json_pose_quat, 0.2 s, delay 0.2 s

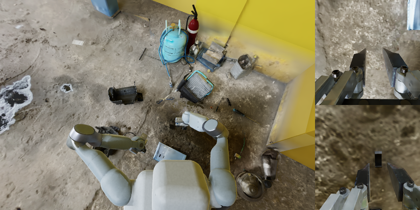R 496 -162 15, 0 0 -100, 100 -2 0, 26. L 258 198 173, 0 1 -100, -44 -90 -1, 23. Camera 53 53 1548, 40 2 -92, 2 -100 -1
{"right": {"position": [0.496, -0.162, 0.015], "rotation": [0.001, 0.716, 0.698, -0.002], "gripper": 0.026}, "left": {"position": [0.258, 0.198, 0.173], "rotation": [0.003, -0.975, 0.224, 0.001], "gripper": 0.023}}

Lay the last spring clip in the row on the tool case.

{"right": {"position": [0.495, -0.161, 0.011], "rotation": [0.000, 0.715, 0.699, -0.002]}}
